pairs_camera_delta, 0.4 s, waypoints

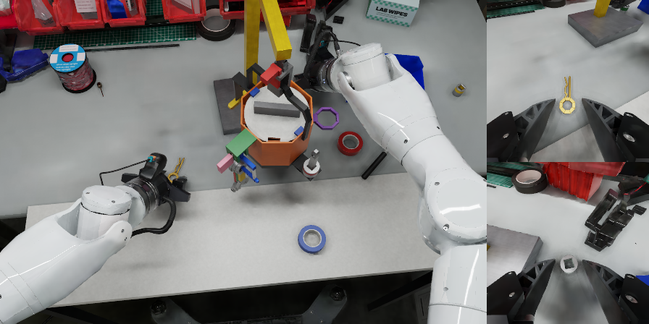R 158 -219 1074, -26 -17 95, 91 -36 18, 42. L -160 35 973, 20 -22 95, 95 28 -14, 42. Camera 899, 0 -44 -90

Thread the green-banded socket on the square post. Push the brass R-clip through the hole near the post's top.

R: position x=-1 y=+4 z=+12 rotation rx=-0.1 ry=+0.0 rz=+0.0 grip=+1 | L: position x=-1 y=+3 z=+0 rotation rx=-0.4 ry=-0.1 rz=+0.0
